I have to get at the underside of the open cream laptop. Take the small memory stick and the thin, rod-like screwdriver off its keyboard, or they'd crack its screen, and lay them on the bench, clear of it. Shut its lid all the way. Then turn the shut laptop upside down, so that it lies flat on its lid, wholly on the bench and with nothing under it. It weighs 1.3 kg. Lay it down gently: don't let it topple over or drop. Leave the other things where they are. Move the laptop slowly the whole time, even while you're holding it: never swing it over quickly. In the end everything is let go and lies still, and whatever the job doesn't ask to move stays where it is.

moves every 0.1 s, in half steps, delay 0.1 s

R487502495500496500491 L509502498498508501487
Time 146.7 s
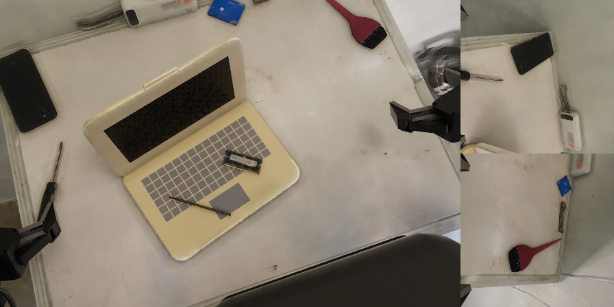C574 R576663327458561567585501552107e601653215 L419660279500557582600498501107e460654172

R476504490499492498491 L518504494495514503487
R449508480497486495486 L538508488490528506476
R428510473497480495490 L553510484486540507483
R409512467495474495486 L562514479483548510477e413458459
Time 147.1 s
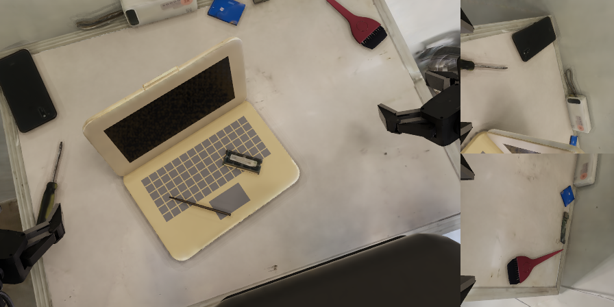C574 R567664323454563562580500560091e603652216 L426661277513562577598501483082e452650168

R404514463496472493490e533492524 L567514478481554512484e407452468
R400512463496470493486e531494534 L567516475481556512477
R400512461496470493491 L567516476483554512484
R399510464497472495486 L567518475481554512477
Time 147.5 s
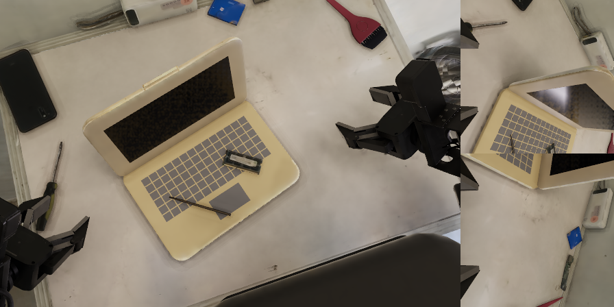C574 R548668316446568550567499574075e607651222 L441664273535573559584504446056e434641165

R399510464497472495490 L567516476481556512484
R399512464496470493486 L567514485483556512487
R399512464496470493490 L568514491487554513494
R401510467497472493486 L567514503490556516493
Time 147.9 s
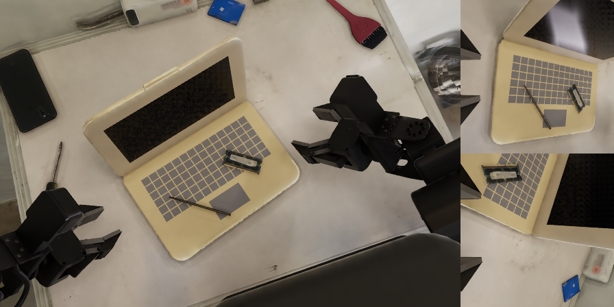C574 R528671308441572536551499586059e606652234 L455667269547582533556501417038e418633173

R401510465497472493490 L569514514494556517495
R407510466497472495492 L566512524498556518493
R417508470497474495500 L567510528500556516495
R441506480497482495500 L567508532500556516493
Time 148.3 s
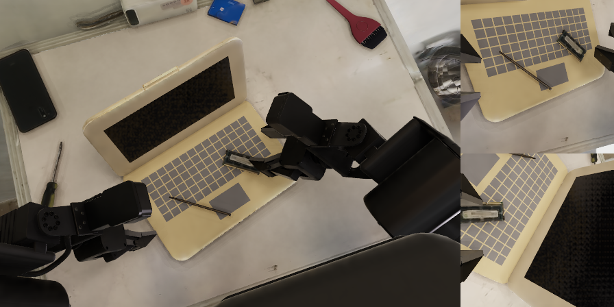C574 R509673301438576522534500594048e600653246 L470671271545589510519501402030e409629192

R458504488499490498500 L570508535500556516495
R477504493 L566508534503552515500
R491502494 L563508529501548513500
L545504521500534508500
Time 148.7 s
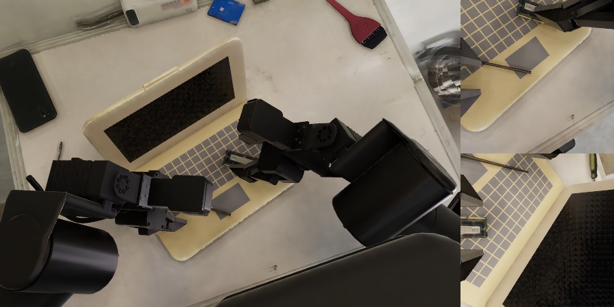C574 R504673300438576519530500596048e595654249 L483674276536593493481500402026e411631212

L531502517501522506500e505484557
L514500509501510504500e496480534
L503498507
hold
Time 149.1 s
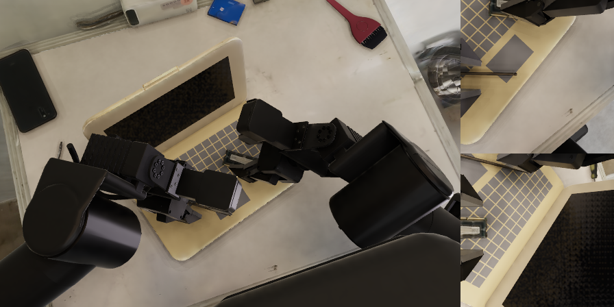C574 R504674299438576519529500596048e595654249 L487674278533594490472500404026e413630220

hold
hold
hold
R502508500 L502508500
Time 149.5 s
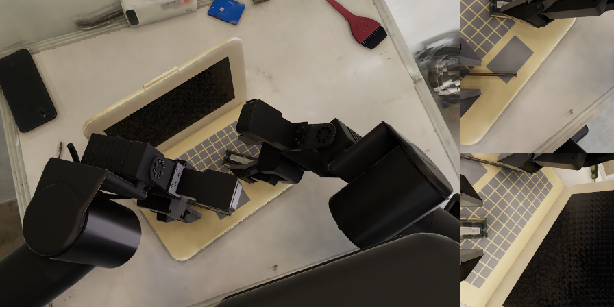C574 R504674299438576519529500596048e595654248 L487674278533594490471500404026e413630221

R504518501 L502516500
R506526501 L504526501
R508528502 L504528501
R506524501 L504526501e497494505
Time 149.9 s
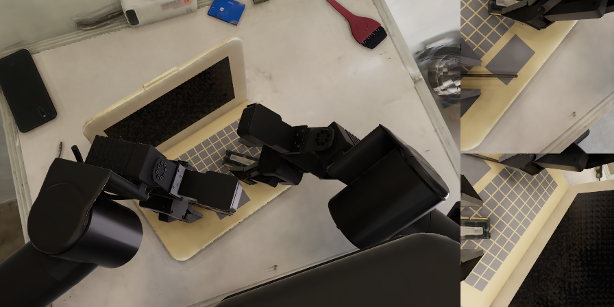C574 R505678299438576519529500596048e596655245 L487678278533594490471500404026e413630220

R506518501 L504518501e494490507
R503514503e494504480 L498514501
R503512503e492504480 L500512502
R502512500 L500512500
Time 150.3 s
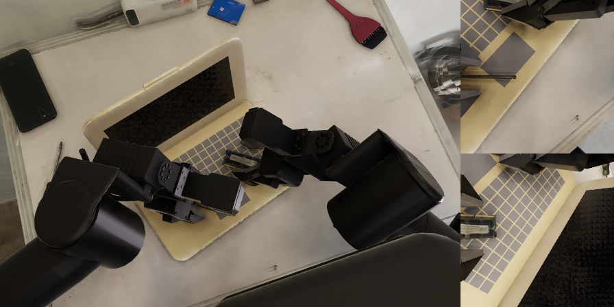C574 R505681299438576519529500596048e596655242 L488681278533594490471500404026e413630221

R503510503 L500512500
R503508503 L502512500
R501506502 L502508500
R501506502 L502506499
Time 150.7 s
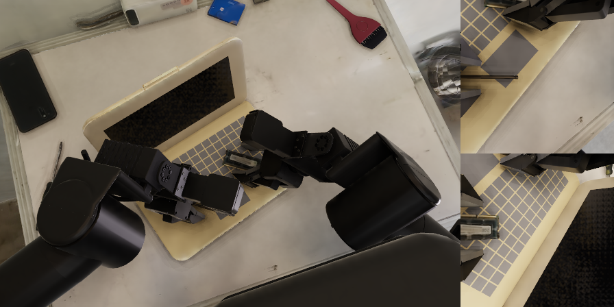C574 R505683299438576519529500596048e596656240 L487683278533594490471500404026e413630221

R501508502 L502508499
R502508500 L502508499
R504508501 L502508499
R504508501 L502508499
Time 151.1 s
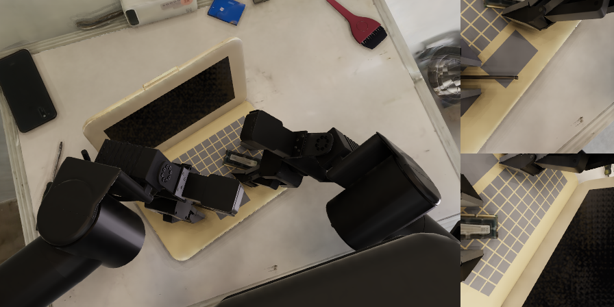C574 R505683299438576519529500596048e596656239 L487683279532594490471500404025e413630221

R504508501 L502508499
R504508501 L502508499
R504508501 L502508499
R504508501 L502508499
R502508500 L502508499
R504508501 L502508499
R504508501 L502508499
R504508501 L502508499
R504508501 L502508499
R504508501 L502508499
R504502501499500498483 L502504499498502500485
R504496501499500498483 L502500499498502500485
R502496500500502498477 L500500498498500500479
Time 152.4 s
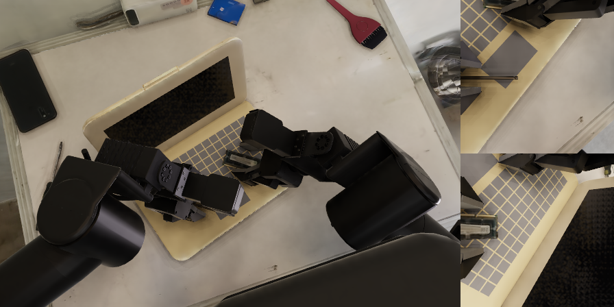C574 R505682299438576519529500596040e596656240 L488683279533594490470500404018e413630221

R500498498500500498485 L501500496498500500487
R500500500500500500491
R502500500500500500493
R502500500500500500493
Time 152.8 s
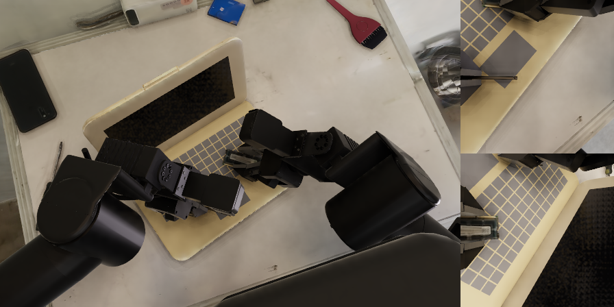C574 R505682299438576519529500596028e596656241 L488683279533594490470500404004e414630221

R502500500500500500493
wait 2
R502492500 L500492498
R500482500 L500484500
R505468503 L494470499502498500497
R511456505502502500490 L488460497
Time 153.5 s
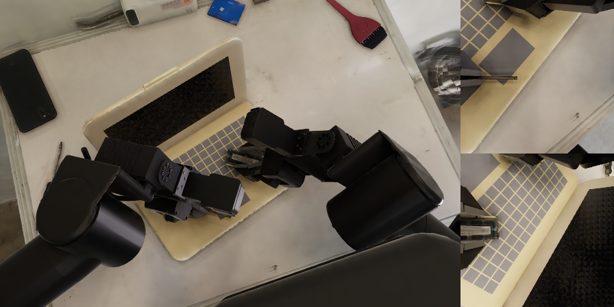C574 R507680299439577518530501596028e597655242 L487680277533594489471499404004e412629220

R537464509504506501490 L469466485502494500497
R554472506503506503490 L451476474502490500497
R570492506500510500504 L440492466502488500497e455460438
R572500508500510500500e530494441 L441502462502488500497e458458433
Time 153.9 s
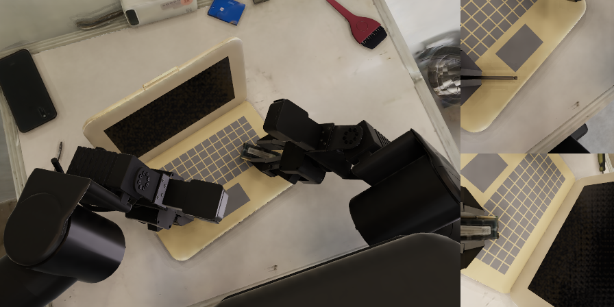C574 R517674300440577522535500594028e602654240 L480675272534594491477499403004e407624213

R567504505500508500490e523496437 L443504464501490502497
R567508503500510500490 L443504462500490500497
R572506506500512500490 L441504462500490500497
R569506504498510500504 L441506464501490502497
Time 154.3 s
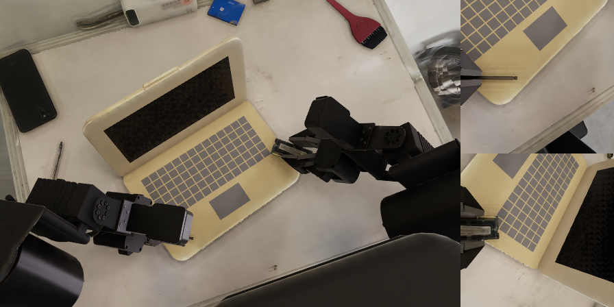C574 R529675302441576526539500592028e607652230 L470676266535594494483500401004e401616202

R569506506500510500500 L443506462501490502497
R570504506500510500490e508488438 L442506460500490502497
R569506504500510500490 L443506462500490502497
R540504505500508500490 L464502479500494502497
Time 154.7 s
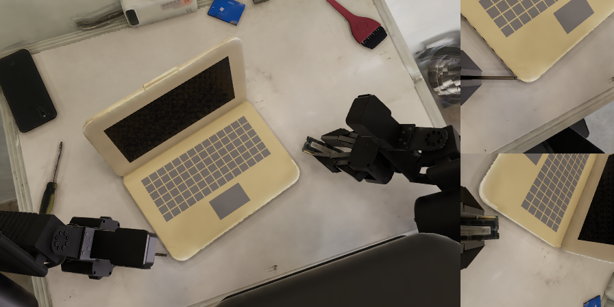C574 R544676303443576530546500589028e610649219 L458677257535594497491500400004e396602190

R532504503500506500490 L471502483500496502497
R534502504500504500504 L471502483502496500497
R538504503500506500500 L465502482501494502497
R530502503500506500490 L473502485
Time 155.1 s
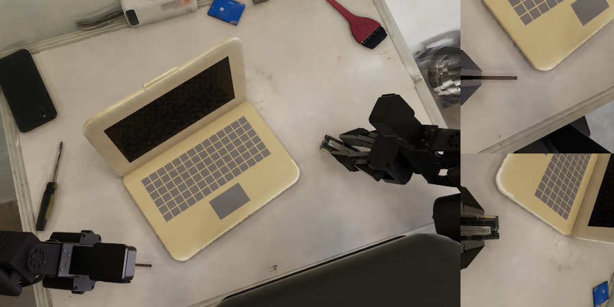C574 R550677303443576531548500588028e611648214 L453678254535594498494500400004e395594186

R524504502 L478502489500496502497
R518502502 L483502492
R516502504500502500504 L487502495
R512502503 L489502495
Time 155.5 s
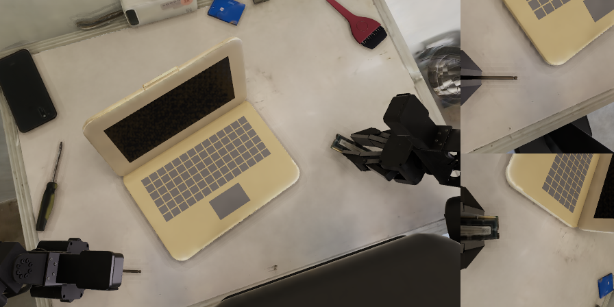C574 R555677304444577532550500586028e611647211 L449678251534594498496499400004e394589184

R510500502500502500490 L489500495
R510500500 L489500495502498500497
R510500500e511492496 L491502496
R510500502500502500504e511492496 L491502494500498500497
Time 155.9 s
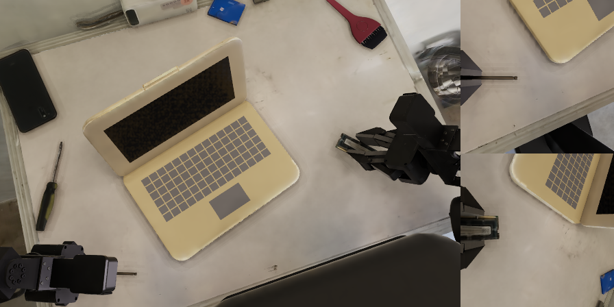C574 R557677303444576532551501586028e612646210 L447678250534594499497500400004e394586183

R509500504 L493500496
R501498502502502500490 L496500501
hold
hold
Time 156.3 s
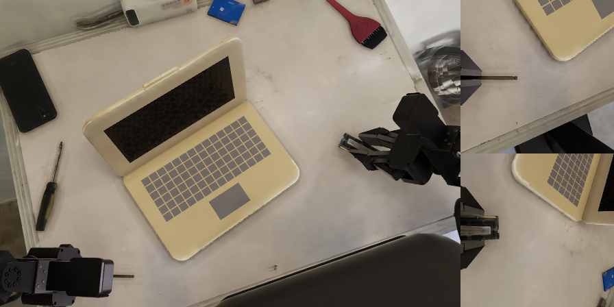C574 R558678304445577533552501585028e612646210 L447678249534594499497500400004e394585182

R500498502502500500504
hold
R500498500500500500490
hold
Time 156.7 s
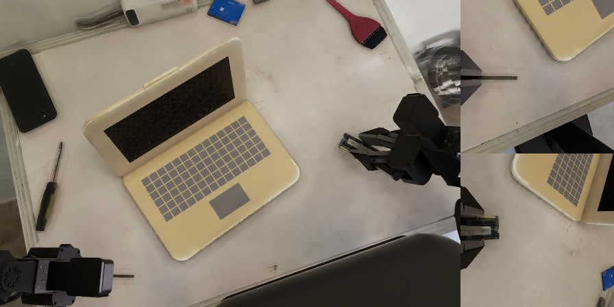C574 R558678304445576534552500585028e612646209 L447678249535594499497500400004e394585183

R500500500500500500504
hold
R500500500500500500490
R500504500 L500504500
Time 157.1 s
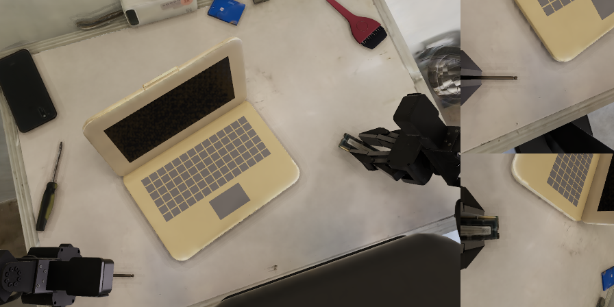C574 R558678304445576534552500585028e612646209 L447678250534594499497500400004e394585183

R500510500 L500510500
R500522500500500500504 L500520498
R500530498 L500528498
R503534497498500500490 L503530497
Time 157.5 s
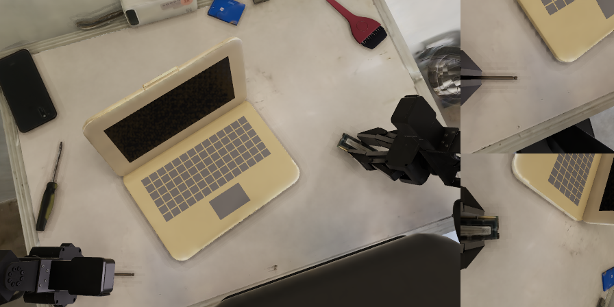C574 R558680304445576534552499586028e612646208 L446682250534594500497500400004e394587183

R503534497e507494496 L503530497
R500526498498500500504e513494499 L503524497
R503520497 L502516499
R500510498498500500520 L502508499500500500521
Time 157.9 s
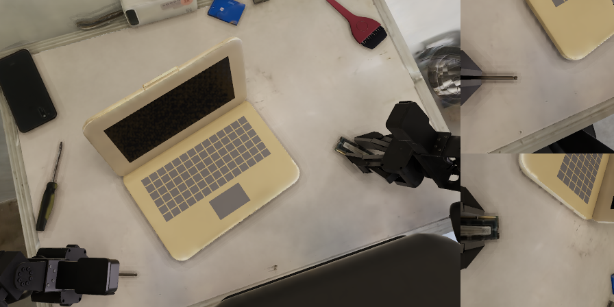C574 R558685304445576534552499586028e612645207 L446686250534594499498500400004e395591184

R501506496498500500520 L502502499500500500521
R499502498500500500515 L500502498498500500516
hold
hold
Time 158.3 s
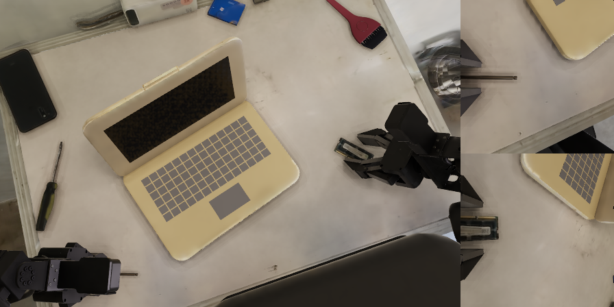C574 R558686304445576534552500585047e612645207 L447687250534594499497500400023e395591184

hold
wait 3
R500486500 L500486498
R500472500 L500470498
R500462502 L498462501
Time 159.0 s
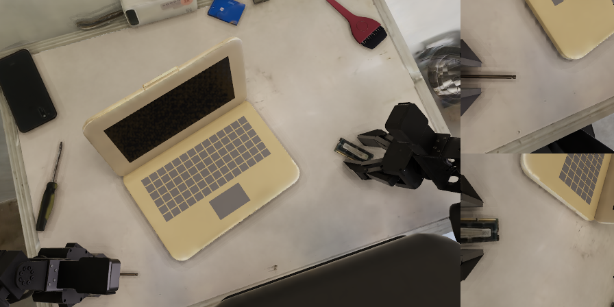C574 R558684303445577533552501585047e613645208 L447684250535594499498499400024e395590183

R501462504 L497464505502498500500
R498454510496498501500 L492456517503494495496
R493446513491494502500e530504573 L487446530505490489500
R484454523487490505500 L476450550506484485493
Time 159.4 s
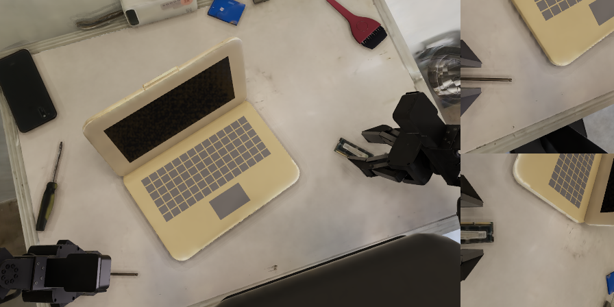C574 R557675304444578528551505586047e616645216 L447675252540592501502501400021e394585183

R482468525480486506500 L474456560506480481495
R488480524487490503500 L479472545507486487500
R488486526487490503500 L479474545507486485495
R481492522476486507500 L479468555507482479495
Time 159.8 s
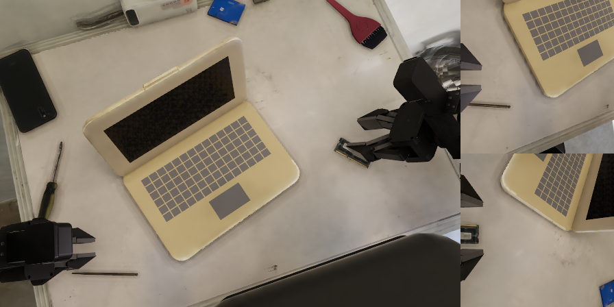C574 R554671306439578512542519588047e620645233 L443668262551585510514503401015e394583182

R488490526483490504500 L479476546506484485500
R488488526483490504500 L483474547506486483500
R481490522476488507500 L481466557507482479500
R488492526483492504500 L481474545506484485500
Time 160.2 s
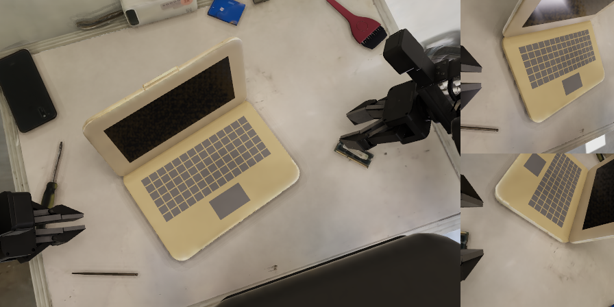C574 R550670310435575494533536587047e620643248 L439663273560577521527505404012e394585184

R486490525483490504500 L483474545506486483495
R482490523476486505500 L481468555507482477495
R488490524483490504500 L483474545506486483500
R486490524483490504500 L483474545506486485494
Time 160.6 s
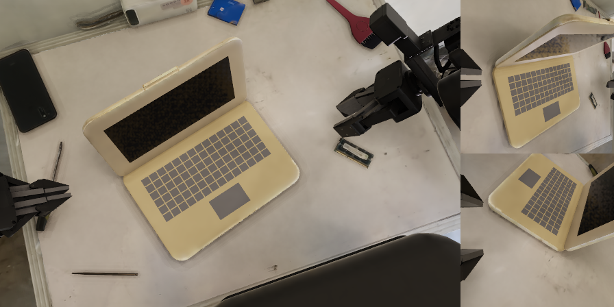C574 R547669314433571478525549583047e619639261 L436658282567568531538504408005e394589185

R482490523476486507500 L483466558507482479495
R486492524483490504500e501462558 L485472546506486483500
R488490526483492504500e501456560 L491476547506486485500
R487488528476488505500 L494472560506484483500
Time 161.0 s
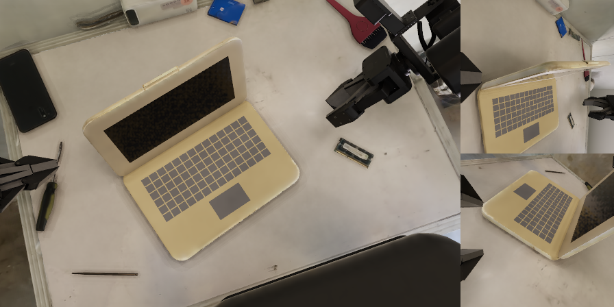C574 R543667317433563461515563576047e617633272 L433652292571558541549502413000e394593188

R488490524483490504500 L497478549505490487500
R485492521485494501500 L513486548504494493500e507546524
R481494518481494502500e478466550 L528488558501496494500
R481494518483494502500e479462546 L535490553502498492500
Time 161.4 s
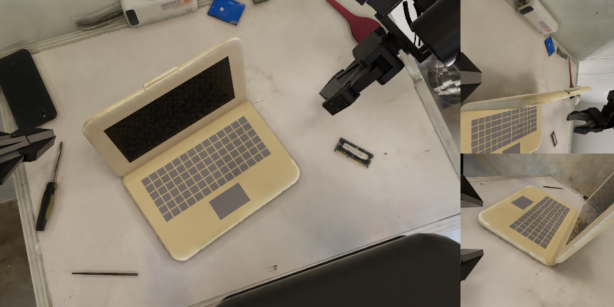C574 R541666320434555449509573568047e613629280 L434650302571553546554500416000e395600192

R486496524487502495495 L542492551
R478498517487506493495 L550492551
R472500514487508493500 L559492548
R484500509493506496500e489480520 L540492530
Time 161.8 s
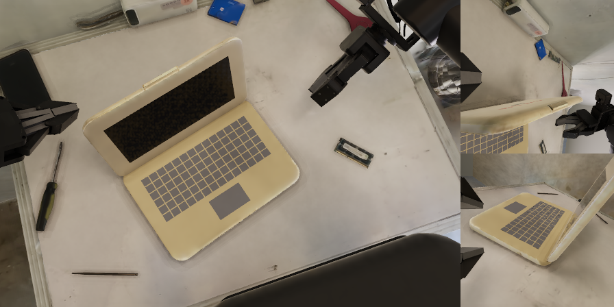C574 R536667323434551445514580558043e608624288 L443649313572551547555499417000e397609201

R484502509493508494500e492480519 L536492523
R487504513493512488500 L538498523
R478502507494512490500 L542496522
R480502506496510493500 L535496516
